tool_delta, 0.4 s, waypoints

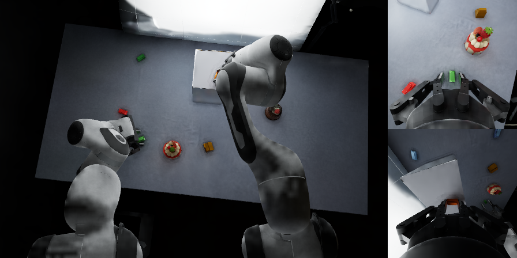R 84 1106 424, -40 91 13, -35 -2 -94, 30. L -207 1284 248, 40 91 13, 31 0 -95, 42. Camera 1308, 0 98 21, 100 0 0

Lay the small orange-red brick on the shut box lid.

R509491503502500499470 L500504498501501501501
